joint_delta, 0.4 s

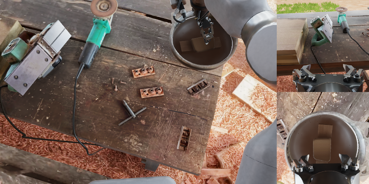R joints -123 -73 61 53 40 -7 -75, 647 -294 120, 5 -26 -96, 99 16 0, 82. L joints 136 -50 -110 -123 -55 31 49, 300 442 145, 75 -31 -59, -40 -92 -1, 88. Camera 112 -33 861, 40 -2 -92, -6 -100 0

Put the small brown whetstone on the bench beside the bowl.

R482504497502499494514500
